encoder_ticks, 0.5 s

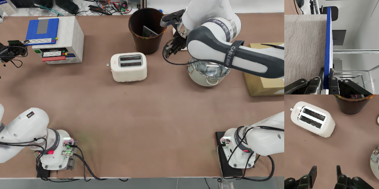R joints 27 -14 17 -121 10 120 11, 362 -120 381, 6 19 -98, 52 -85 -13, 41. L joints 46 39 -2 -106 -82 87 57, 585 729 194, 62 -78 -1, 1 0 100, 9. Camera -94 17 1061, 35 0 -94, -1 -100 -1
2355,1893,2242,671,2164,3412,2172,41,2576,2490,2027,837,1110,3034,2701,9

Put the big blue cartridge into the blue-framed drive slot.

2355,1893,2242,671,2164,3412,2172,40,2577,2492,2026,837,1114,3028,2707,0
